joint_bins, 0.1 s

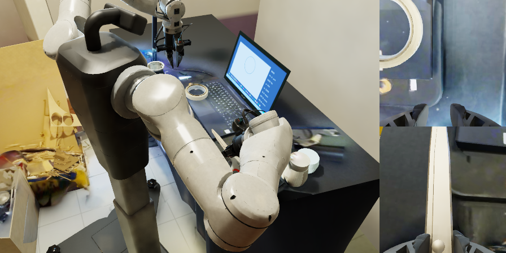R joints -160 -20 140 -129 28 22 53, 249 -238 99, 16 55 -82, 96 -29 -1, 20. L joints 143 49 -129 -95 -32 11 -65, 435 228 166, 0 0 -100, -92 39 0, 17. Camera -342 -614 853, 53 51 -68, 69 -72 0

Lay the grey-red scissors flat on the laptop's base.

123 148 131 136 146 131 112 0 128 128 128 128 128 128 128 56
